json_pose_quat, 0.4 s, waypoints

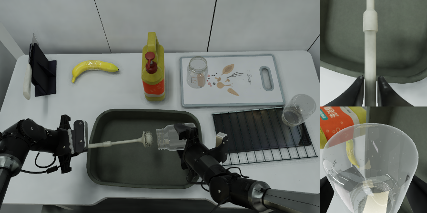R 267 -11 137, 71 48 -51, -55 -8 -83, 76. L 240 268 134, 21 -31 -93, -97 -15 -17, 15. Camera -5 0 869, 46 6 -89, 3 -100 -5
{"right": {"position": [0.267, -0.011, 0.137], "rotation": [0.461, -0.712, 0.500, -0.175], "gripper": 0.076}, "left": {"position": [0.240, 0.268, 0.134], "rotation": [0.048, 0.735, -0.652, 0.183], "gripper": 0.015}}

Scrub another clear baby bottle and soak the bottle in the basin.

{"right": {"gripper": 0.055}, "left": {"position": [0.237, 0.266, 0.138], "rotation": [0.051, 0.732, -0.654, 0.185], "gripper": 0.000}}
